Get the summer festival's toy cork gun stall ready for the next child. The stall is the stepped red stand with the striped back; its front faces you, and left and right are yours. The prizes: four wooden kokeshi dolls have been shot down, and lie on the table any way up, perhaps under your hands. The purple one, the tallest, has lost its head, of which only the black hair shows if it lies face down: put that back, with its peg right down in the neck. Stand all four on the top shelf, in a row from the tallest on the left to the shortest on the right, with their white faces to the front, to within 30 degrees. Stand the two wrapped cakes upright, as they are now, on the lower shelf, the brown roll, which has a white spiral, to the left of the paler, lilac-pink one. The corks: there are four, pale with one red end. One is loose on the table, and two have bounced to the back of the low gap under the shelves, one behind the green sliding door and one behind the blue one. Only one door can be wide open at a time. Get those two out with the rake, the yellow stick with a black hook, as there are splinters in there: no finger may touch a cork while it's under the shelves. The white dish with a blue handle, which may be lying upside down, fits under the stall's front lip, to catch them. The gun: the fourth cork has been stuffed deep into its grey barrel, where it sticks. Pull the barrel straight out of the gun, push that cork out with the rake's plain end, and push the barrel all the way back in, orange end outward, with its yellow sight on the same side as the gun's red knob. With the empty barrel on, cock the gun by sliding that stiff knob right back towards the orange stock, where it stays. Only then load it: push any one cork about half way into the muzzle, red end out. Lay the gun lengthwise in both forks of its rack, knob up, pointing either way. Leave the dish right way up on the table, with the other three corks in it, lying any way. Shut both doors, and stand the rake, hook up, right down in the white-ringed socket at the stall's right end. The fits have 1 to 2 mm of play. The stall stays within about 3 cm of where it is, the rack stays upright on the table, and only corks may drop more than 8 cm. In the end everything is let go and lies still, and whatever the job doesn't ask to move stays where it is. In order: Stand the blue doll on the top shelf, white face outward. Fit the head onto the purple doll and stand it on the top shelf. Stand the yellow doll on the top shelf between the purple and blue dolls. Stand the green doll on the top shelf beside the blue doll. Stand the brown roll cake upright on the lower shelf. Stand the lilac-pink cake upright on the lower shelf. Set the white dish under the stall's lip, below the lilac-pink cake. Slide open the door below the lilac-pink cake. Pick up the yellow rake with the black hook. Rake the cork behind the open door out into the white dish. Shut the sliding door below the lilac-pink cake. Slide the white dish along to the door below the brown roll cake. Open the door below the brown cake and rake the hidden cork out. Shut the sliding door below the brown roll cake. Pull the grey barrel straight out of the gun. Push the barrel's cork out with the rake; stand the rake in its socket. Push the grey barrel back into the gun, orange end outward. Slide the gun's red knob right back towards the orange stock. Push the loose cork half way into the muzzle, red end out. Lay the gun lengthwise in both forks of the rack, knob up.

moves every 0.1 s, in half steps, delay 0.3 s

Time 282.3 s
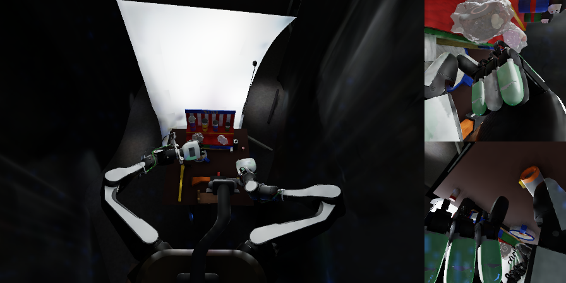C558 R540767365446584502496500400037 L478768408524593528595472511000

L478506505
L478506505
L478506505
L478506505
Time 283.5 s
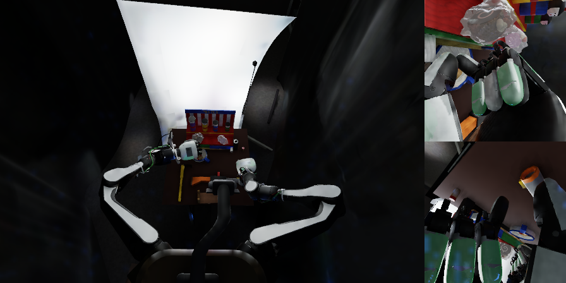C558 R540767365446584502496500400037 L475768408524593528595472511000

R488500501500500504500 L510498497
R478500501500500508500 L524494495
R456500501501500516500 L523472479
R438500502501500524500 L518452465
R444500499501498520500 L514458467498500494514
R460502498501498514500 L505476480496494492506
R478502499500498508500 L509492475489486489506
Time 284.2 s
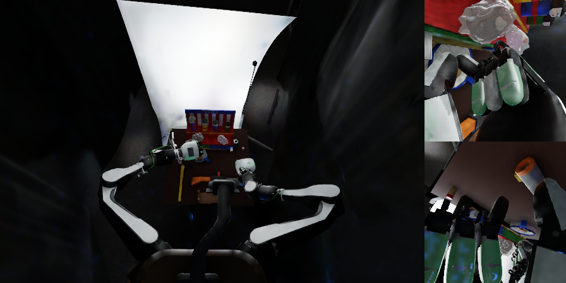C558 R537767365442581503494500400037 L476768408521594528596475514000

R492502500 L512498467483480487506
L521500457477478485506
L523498455477476483506
L521498455477474483509
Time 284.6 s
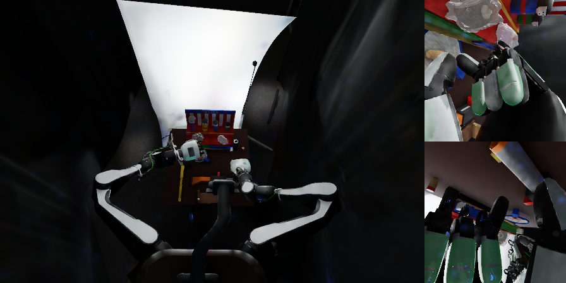C558 R528766365433574503496500400037 L477763403523594526593470523001

L521500453475474483509
L523500455477476483511
L523498457477478481509
L523498457477476481511
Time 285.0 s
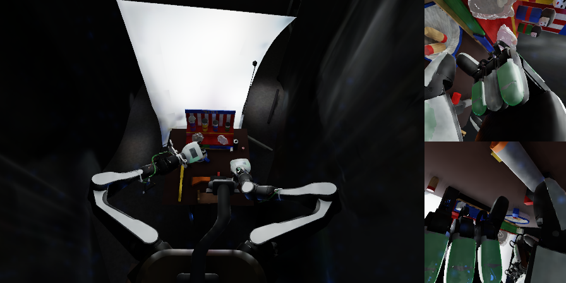C558 R528766365433574503496500400037 L479764397528594517583467545003

L522496461479474483510
L526496458479474481512
L528494458479474479510
L528494460479474479511
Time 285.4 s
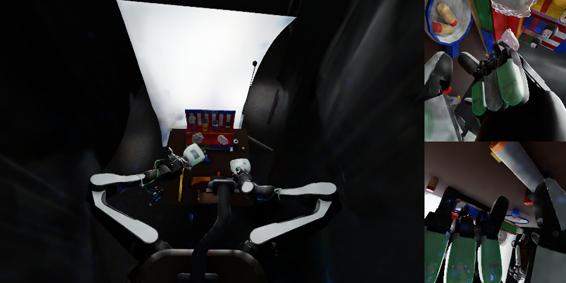C558 R528766365433574503496500400037 L481764391533594510572468562009

L526494460479472481509
L526492462481472481511
L528492462479472481509
L528494462479472483511
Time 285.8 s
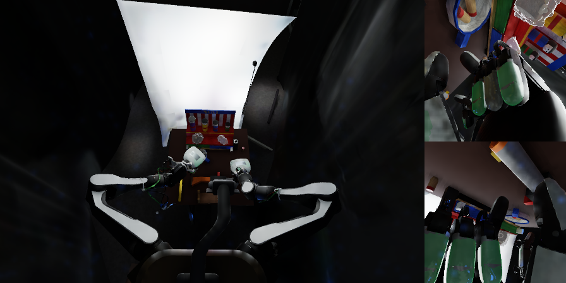C558 R528766365433574503496500400037 L483766383542591502553474581018

L526494464481470481510
L526494464481472483511
L522496467483476487510
L519494475489482489508
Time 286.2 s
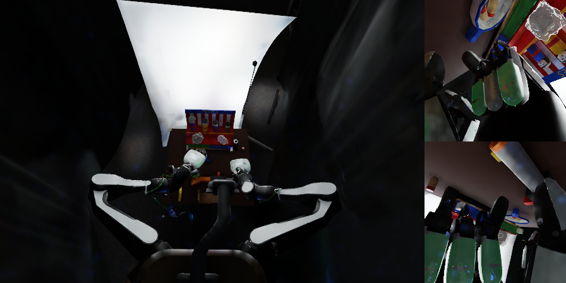C558 R528766365433574503496500400037 L485766377550587498535482592025

L515496481491486490509
L513496483492486492508
L511496483492486492506
L513496483492488492505
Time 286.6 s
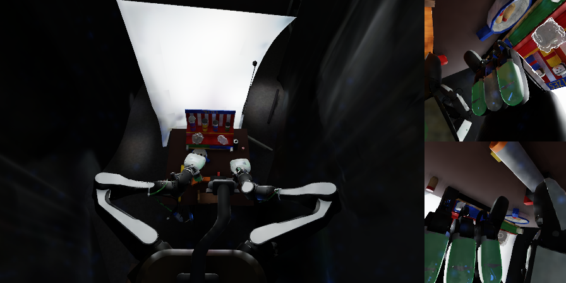C558 R528766365433574503496500400037 L489766371558581497517491598033

L509496489494492494505
L508496492496492494506
L507496490496490494505
L506496492496492498505
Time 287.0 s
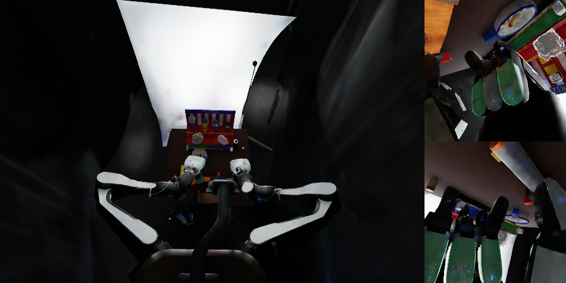C558 R528766365433574503496500400037 L490766368561579497509497600036

L506496496
L506494498
L504496498
L502496498
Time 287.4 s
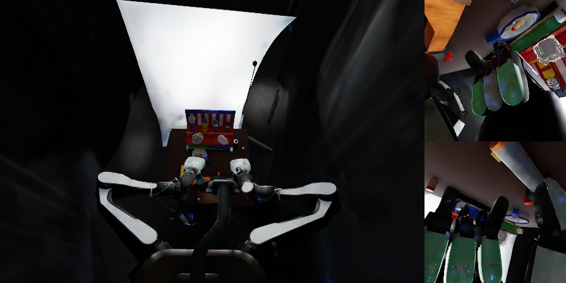C558 R528766365433574503496500400037 L491766367564577497504500600037

hold
hold
hold
hold
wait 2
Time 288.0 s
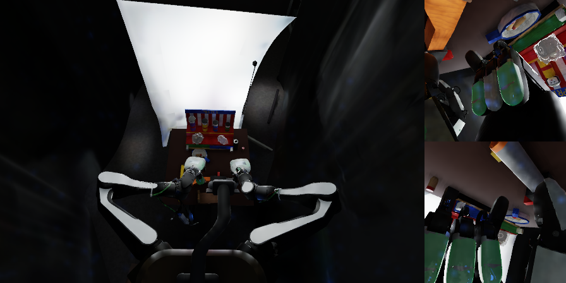C558 R528766365433574503496500400037 L491766367564577497504500600037

hold
hold
R500506500 L502506500
R500510500 L502512500
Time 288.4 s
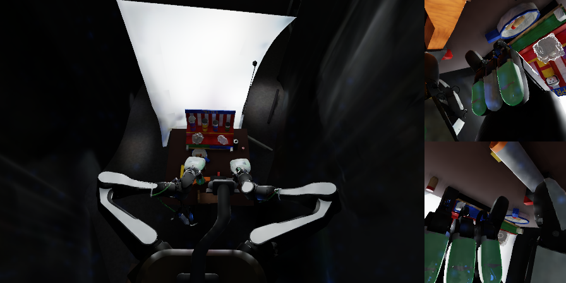C558 R528766365433574503496500400037 L491765367564577498503500600037

R500524500 L504524502
R500530500 L504532502500502500500
R500528500 L502530500
R498524498 L502526500
R498520500 L502522500
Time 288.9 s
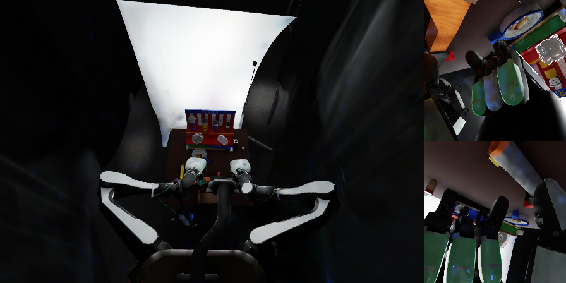C558 R528768366432573503496501400037 L492767367564577498504500600037

R498520498500502498500 L502520500
R498518500 L502520500
R496516498 L502520500
R498516500 L502518500
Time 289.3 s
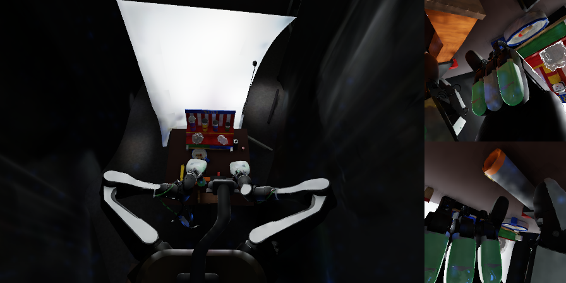C558 R528773366433574503495500400037 L492772367564577498504500600037

R500514500 L502516500
R500508500500500500460 L500510502500500498460
R498502500500500500460 L500504502500500500460
R500500500500500500476 L498502500500500500476
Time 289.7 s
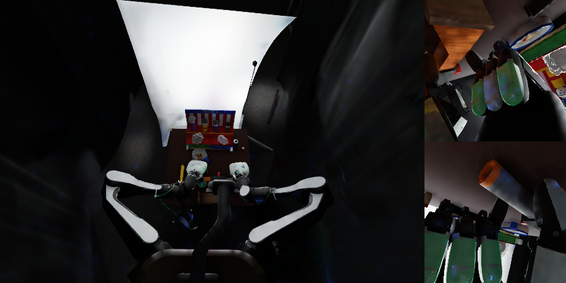C558 R528776366433574504495500400037 L493775367564577497505500600037

R500500500500500500483 L498502502500500500483
R500500500500500500483 L498502500500500500483
R500500500500500500483 L498502502500500500483
hold
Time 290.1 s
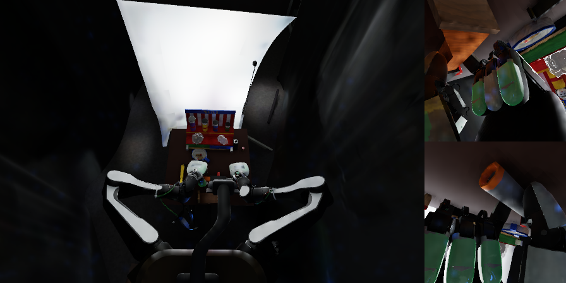C558 R528777366433574504495500400020 L493776367564576497504500600021

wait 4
R502500500
R506500500
R514500499
R522500497
R532500496
R540500498
R532500498
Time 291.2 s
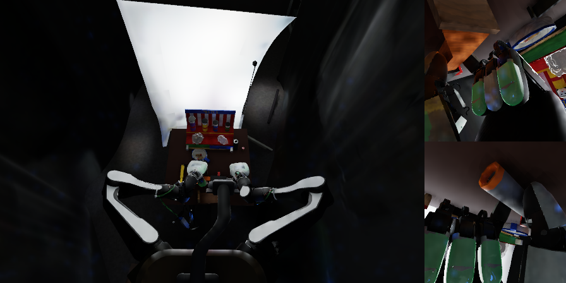C558 R529777366432573504495501400020 L493776367564576497505500600021

R530500498
R526500498
R526500498
R524500499
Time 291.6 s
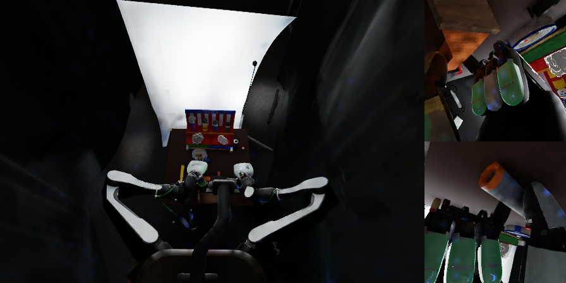C558 R534777365432573504495501400020 L493776367565576497505500600021

R522500499
R522500499
R522500501
R518500501
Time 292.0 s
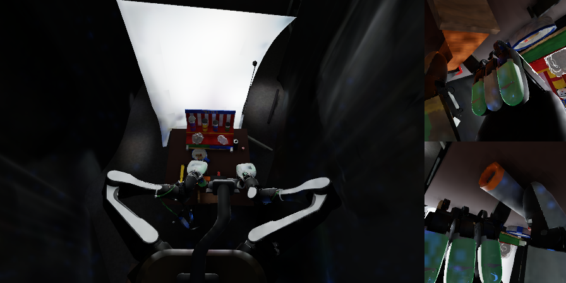C558 R537777365432573503495501400020 L493776367565576497505500600021

R512500501
R506500500
hold
hold
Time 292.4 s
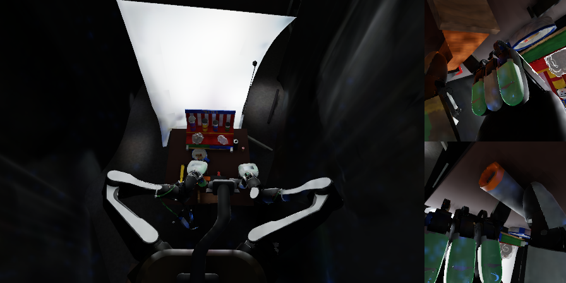C558 R539777365432573503495500400020 L493776367565576497505500600021

R502480500 L500500498500500500526
R502460500 L500500498500500500526
R502446504 L500500498500500500520
R502440506 L504494502502502500513
R504460504 L506490504502502498508
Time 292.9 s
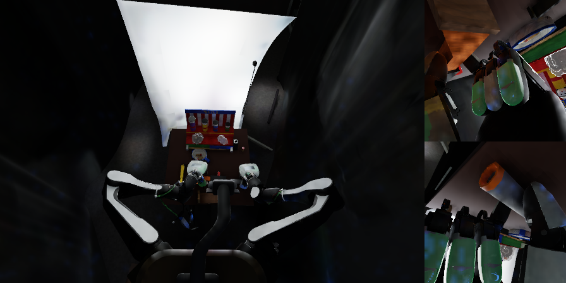C558 R541777364433574503495499400020 L493776367565576497505500600021

R504480504 L506492502502502498506
R504494502 L506470502502502498505
L506448502502502498505
L500430504512502493500
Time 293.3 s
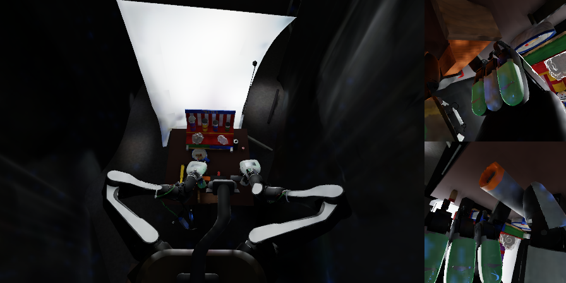C558 R541768365433574504495500400020 L493777366564577496504501600036

L494424508517502491500
L479446509525504488500
L471466512533508484500
L458488509533512490500
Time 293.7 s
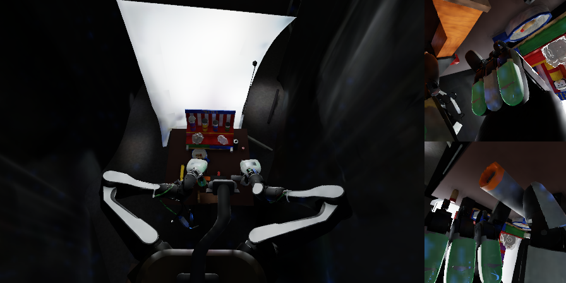C558 R541768365433574504495500400020 L493769366565576498506498600037

L454496509532516494500
L459496511532520496500
L457498515530522498500
L459500515528526502500
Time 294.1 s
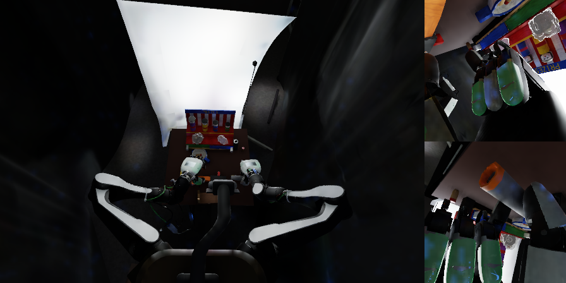C558 R541767365433574504495500400020 L490762368575566507512476596037

L461500514526528504500
L463500516524530505500
L465498518524530507500
L467500518523532509496
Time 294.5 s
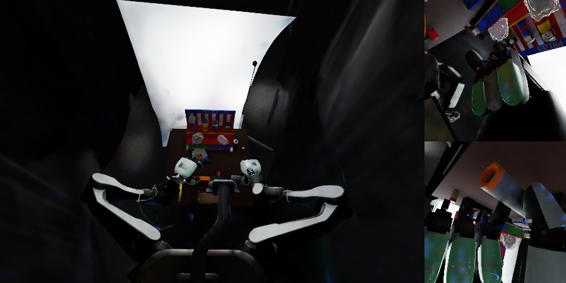C558 R541767365433574504495500400020 L485761369579561505527457586037

L469498518521532509500
L469500518519532511500
L471500518519534513500
L473500520517534513500
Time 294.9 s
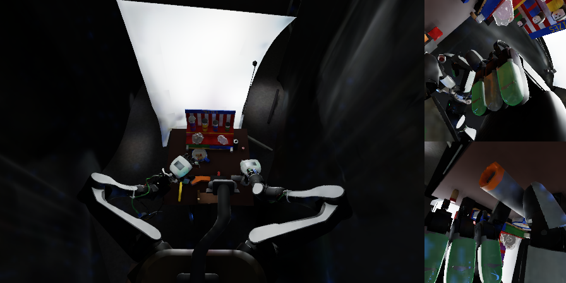C558 R541767365433574504495500400020 L480761370578562495547447571037

L475496522515534513500
L477496521513532515500
L479498519513532515500
L479498519511532517500
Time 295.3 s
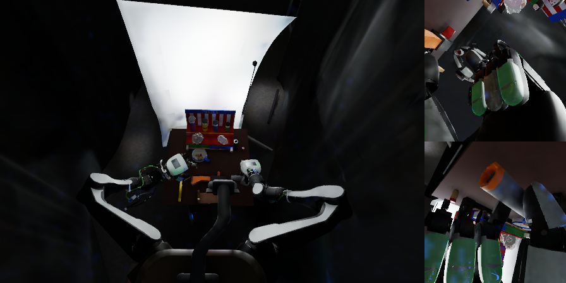C558 R541767365433574504495500400020 L475762371570569482566446552037

L481500519507532520500
L483500521505530522500
L483500521503530522500
L485500521501528524500
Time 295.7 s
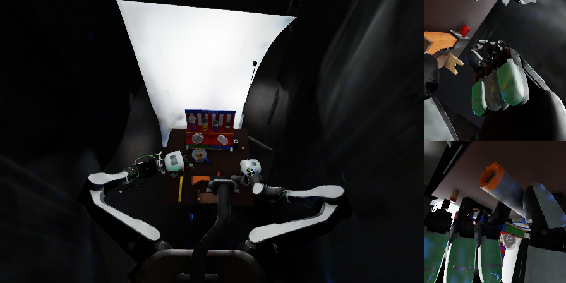C558 R541767365433574504495500400020 L470762373558577472581452534037

L487502521502526526500
L491502519500522526500
L497500516499518524500
L501500514501512518500
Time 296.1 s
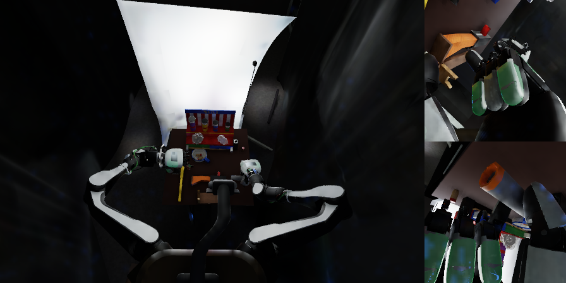C558 R541767365433574504495500400020 L464764375533585460594470514037

L503500512499510516500
L498502508497510518500
L498502508499510518500
L502500508499508514495
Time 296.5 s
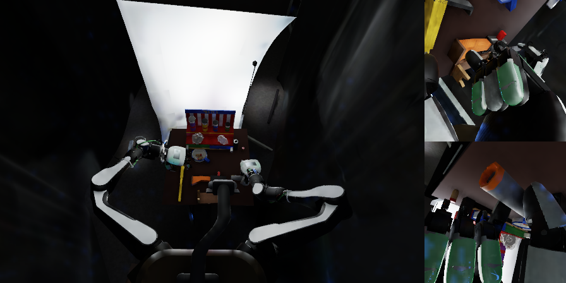C558 R541767365433574504495500400020 L461765377514588455599487505037

L504498506499508512495
L506498504500506506500
L510496503
L508498502
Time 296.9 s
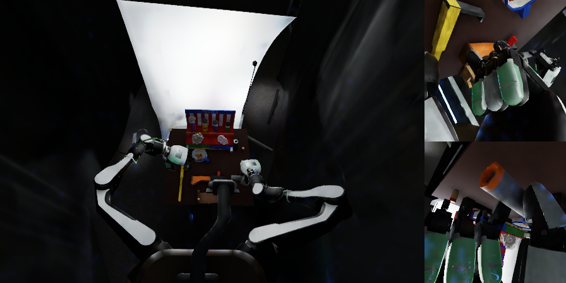C558 R541767365433574504495500400020 L459766378501588452600499500036

L504498502
L504498500
L504498500
L504498502
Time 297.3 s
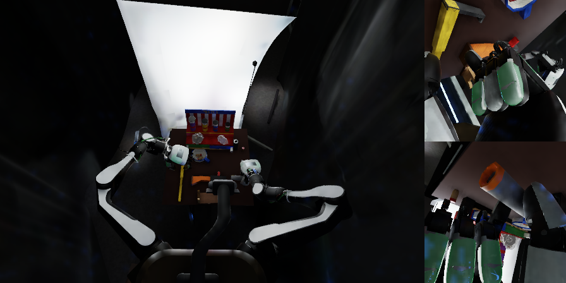C558 R541767365433574504495500400020 L460766378499588452600501499034

hold
L504498500
L504498500
L504498500
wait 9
L500504500
L502510500
L506524498
L510536495
L510540493
L510534493
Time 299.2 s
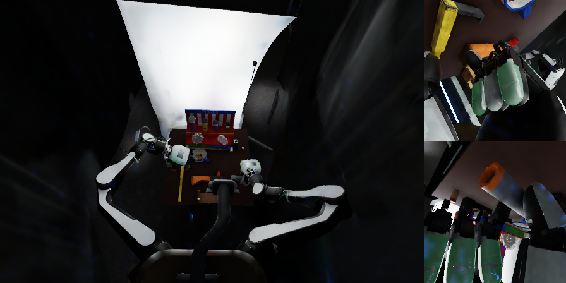C558 R541767365433574504495500400020 L460766378499588452600501498034

L508528496
L506524498
L504516498
L502514498
